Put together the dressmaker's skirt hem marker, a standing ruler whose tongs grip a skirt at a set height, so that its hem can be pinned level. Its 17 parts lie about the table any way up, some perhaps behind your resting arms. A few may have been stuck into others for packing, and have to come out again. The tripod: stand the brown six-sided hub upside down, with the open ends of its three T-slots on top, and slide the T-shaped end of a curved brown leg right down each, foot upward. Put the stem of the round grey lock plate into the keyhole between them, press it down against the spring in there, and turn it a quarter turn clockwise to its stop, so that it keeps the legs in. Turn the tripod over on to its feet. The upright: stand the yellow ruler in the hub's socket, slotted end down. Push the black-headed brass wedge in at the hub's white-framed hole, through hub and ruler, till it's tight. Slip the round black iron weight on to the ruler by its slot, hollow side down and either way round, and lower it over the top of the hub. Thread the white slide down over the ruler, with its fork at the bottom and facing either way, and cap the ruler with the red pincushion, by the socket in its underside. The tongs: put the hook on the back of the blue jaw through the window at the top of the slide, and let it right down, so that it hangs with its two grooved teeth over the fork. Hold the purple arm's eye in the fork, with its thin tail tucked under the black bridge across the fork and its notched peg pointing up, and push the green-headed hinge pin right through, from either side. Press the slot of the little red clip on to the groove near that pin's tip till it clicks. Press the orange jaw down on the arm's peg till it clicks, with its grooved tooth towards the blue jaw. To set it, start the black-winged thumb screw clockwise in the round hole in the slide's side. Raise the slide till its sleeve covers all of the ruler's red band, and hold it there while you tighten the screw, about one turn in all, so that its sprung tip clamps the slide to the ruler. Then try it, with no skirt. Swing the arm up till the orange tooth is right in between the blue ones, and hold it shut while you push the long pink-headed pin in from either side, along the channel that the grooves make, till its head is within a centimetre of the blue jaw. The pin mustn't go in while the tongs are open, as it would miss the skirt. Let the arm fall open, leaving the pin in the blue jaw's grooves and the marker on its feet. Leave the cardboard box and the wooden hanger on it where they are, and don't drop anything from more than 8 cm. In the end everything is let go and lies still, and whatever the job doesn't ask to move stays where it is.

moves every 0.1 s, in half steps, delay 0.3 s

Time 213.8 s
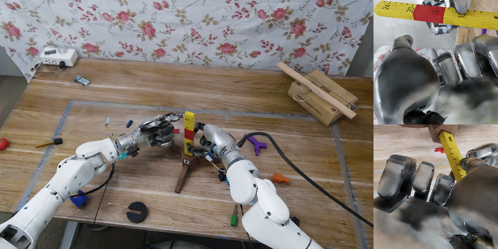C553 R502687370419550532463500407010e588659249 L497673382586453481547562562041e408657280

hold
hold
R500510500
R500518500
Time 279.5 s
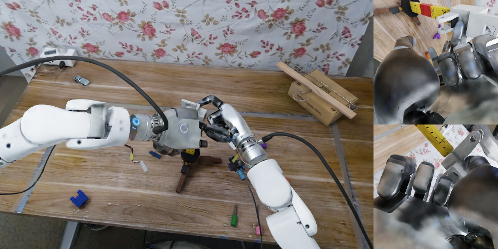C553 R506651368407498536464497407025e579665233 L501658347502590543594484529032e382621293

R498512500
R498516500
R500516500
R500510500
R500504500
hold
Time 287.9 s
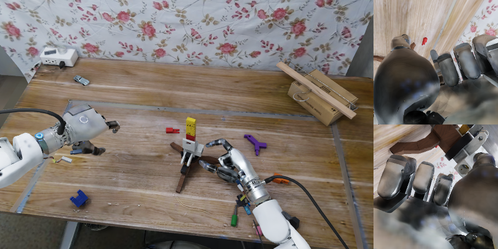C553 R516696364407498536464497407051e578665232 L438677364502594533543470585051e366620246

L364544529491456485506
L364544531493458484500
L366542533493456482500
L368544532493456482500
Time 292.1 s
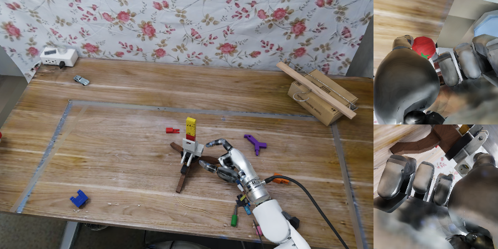C553 R516696364407498536464497407051e578665231 L336709390518596521423500564042e379641264

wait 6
R517470491493500508500 L548466495500516500490
R535442482483500519500 L597434488500532500490
R549422475479500523500 L619418484500538502490
R550416471476500526500 L619426478500538502490
R554400473472500530500 L623430480500538502490
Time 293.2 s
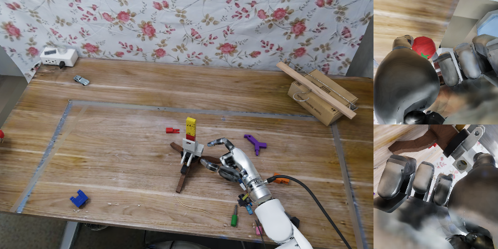C553 R519692363407495537464491407051e579664229 L342705389520596519428501569042e378640261

R558386474468500536500 L625432480500536502490
R549380489466500538500 L629434482500534502490
R540382505464500538500e534476506 L629438484500534502490e483470491
R522388531464498540500e525492547 L633444486500534502490e486470501
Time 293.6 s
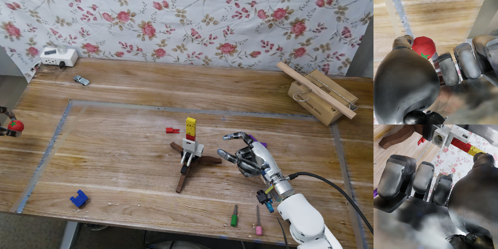C553 R531671358411479540470461413051e587658220 L370688385525596513451501587042e372635252

R511394553466500538500 L633448484500532502490
R491398581468500538500 L639454483500532500490
R474400600470500540500 L641456485500530500490
R463412611474500538500 L641456487500530502490
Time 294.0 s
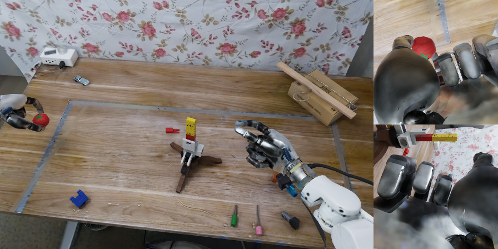C553 R536653361418467547486433427051e591656224 L394677382526596508470501595042e370630251

R455424611476500536500 L645458487502530502490
R456438599480500529500 L646460489502528500490
R457446585484498525500e475478604 L647462487502528500490
R461456575485498521500e485472585 L648464489502528500490
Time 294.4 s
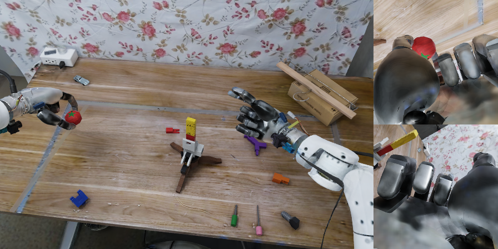C553 R531639379430458557506416446051e586660249 L422669379527596501490501599042e370629256

R465468572485500517500 L652464488502528500490
R475478544491500511500 L648466489502526500490
R485484515 L644466489502524498490
R496494502 L628470492502522498490
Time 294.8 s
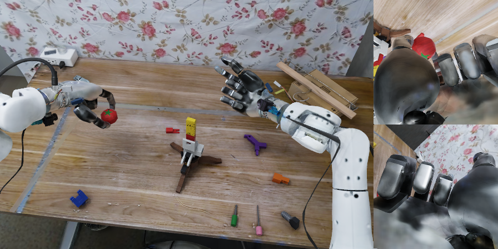C553 R524631398438455565522411460051e579657268 L453663375526597495511502599042e374630269

R496498500e512494499 L616472491502520498490
R496498500e514494499 L600476492502516498490
L592480492502514498490
R498498500 L586484493500514498490e539500550
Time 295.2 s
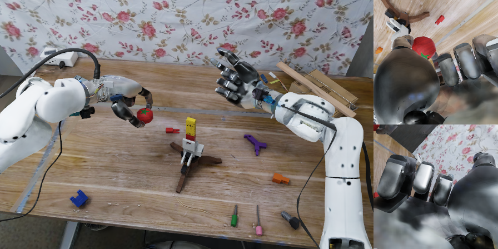C553 R522629399439455565524411461051e578656273 L474659373525597492523502597042e382634281

R498496500 L586484493500514498490e541496549
L582484495502514500490
L584484493502514500490
L554490495500510500490
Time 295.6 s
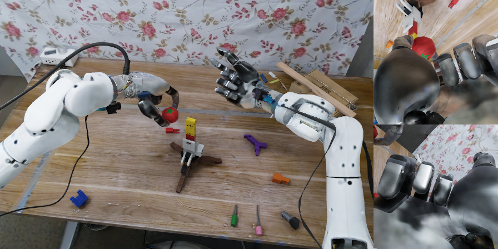C553 R522629399439455565524411461051e579655273 L493656371525596490533502594042e391635292

L524494496
L504498502
hold
hold
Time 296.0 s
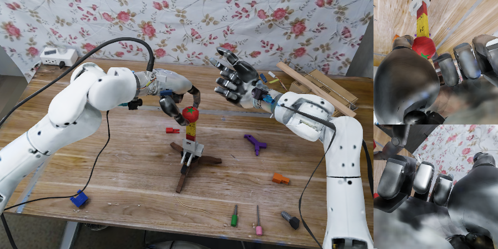C553 R522629399439455565524411461051e579655273 L503654370524596488539501592042e397635298

L504500498
hold
hold
hold
hold
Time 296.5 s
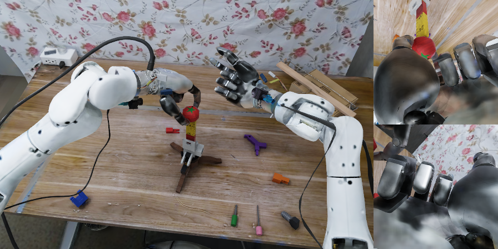C553 R522629400439455565524411461052e579655273 L504654370524596488540501592042e398635298

L500506500
L500512500
L500516502498498500490
L498514500
L500508500
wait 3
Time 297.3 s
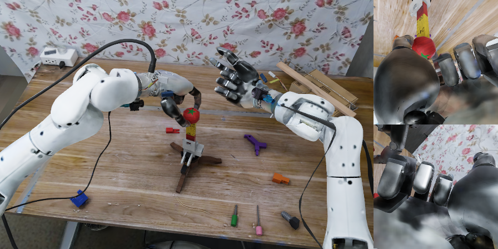C553 R522629400439455565524411461052e579655273 L504656370524596488539502592042e398636298

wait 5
L500504500
L500508500
L500512500
L500514500
L500508500
L500504498
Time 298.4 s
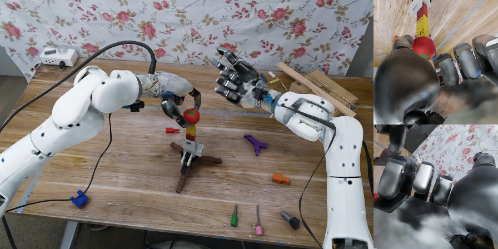C553 R522629400439455565524411461052e579655273 L504657370524596488539502592042e398636297

hold
hold
hold
hold
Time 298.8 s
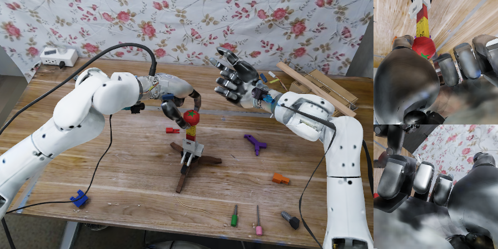C553 R522629400439455565524411461052e579655273 L504658370524596488539502592042e398637297

L500504500500500502490
L500510500
L500514498
L500514500
L498512500
L498506500
L498504500
